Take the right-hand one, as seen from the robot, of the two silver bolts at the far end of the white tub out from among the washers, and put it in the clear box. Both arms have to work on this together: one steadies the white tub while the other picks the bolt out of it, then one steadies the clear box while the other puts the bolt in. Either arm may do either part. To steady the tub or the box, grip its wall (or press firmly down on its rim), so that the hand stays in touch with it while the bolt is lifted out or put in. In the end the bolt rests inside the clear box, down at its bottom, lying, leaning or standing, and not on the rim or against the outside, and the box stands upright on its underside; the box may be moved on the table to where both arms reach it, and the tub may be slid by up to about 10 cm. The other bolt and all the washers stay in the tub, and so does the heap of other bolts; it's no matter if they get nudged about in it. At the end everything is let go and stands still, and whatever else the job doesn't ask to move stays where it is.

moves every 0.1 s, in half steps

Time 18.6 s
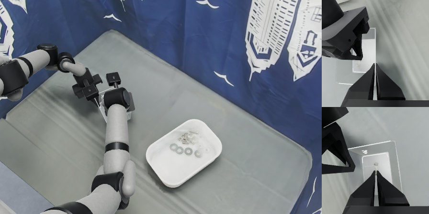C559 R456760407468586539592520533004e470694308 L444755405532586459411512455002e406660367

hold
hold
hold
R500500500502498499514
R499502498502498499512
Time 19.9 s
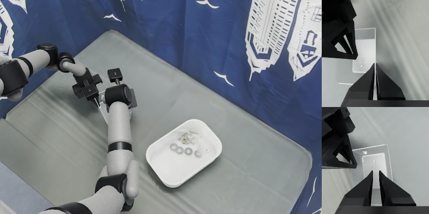C559 R460753407469586540593518534015e473693306 L444755405532586459411512455002e406660367

R528452487 L499500498500500500518
R534456485 L500500500500500500518
R546462481498498501507 L499502498500500500512
R555464480498500501507
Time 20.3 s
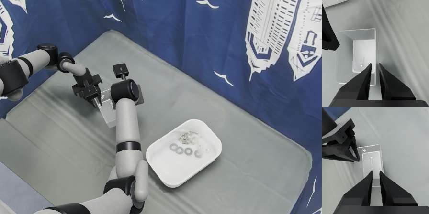C559 R467745404469586540592517535019e479690304 L444755405532586459411512456019e406660367

R554468482498502501508 L497488510
R544472485498500501505 L494476519
R520484490 L487464529
R506494495 L488458534
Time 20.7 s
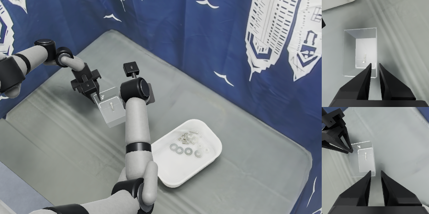C559 R475740402470587540593516534024e483686302 L443750408531586459411512456019e404658368

R498498497 L489458533
R496498498 L488460531
R496500498 L489464528500498500505
R496500498 L489468528501498502505
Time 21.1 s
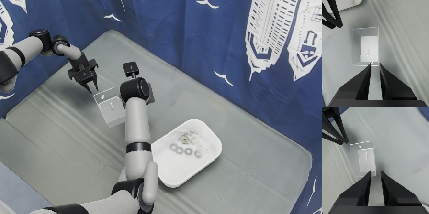C559 R474740402469587539592517535024e483686302 L441743414532586459411512457022e401656370

L491482519
L496492508
hold
hold
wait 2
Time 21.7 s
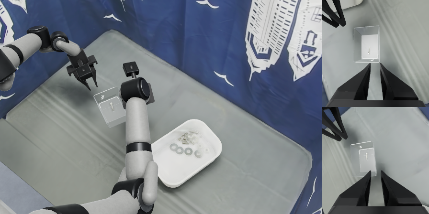C559 R474740402469586539592518535024e483686302 L441741415531586460411512457023e400656370

hold
hold
hold
hold
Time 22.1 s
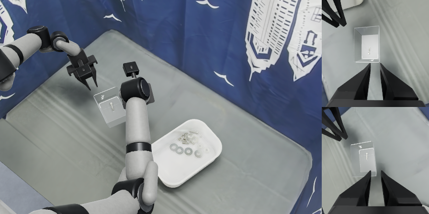C559 R474740402469586539592518535024e483686302 L441741415531586460411512456023e400655370

hold
hold
hold
hold
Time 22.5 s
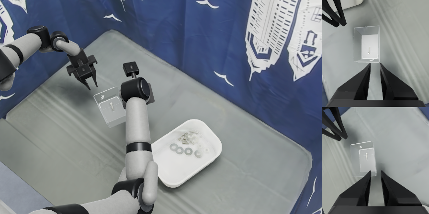C559 R474740402469586539592518535024e483686302 L440741416531586460411512456023e400655370

hold
hold
hold
hold
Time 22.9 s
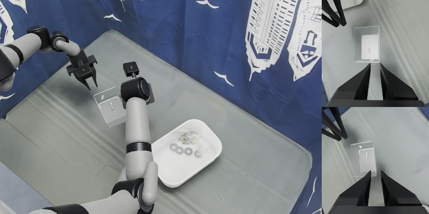C559 R474740402469586539592518535024e483686302 L440741416531586460411512456023e400655370

done
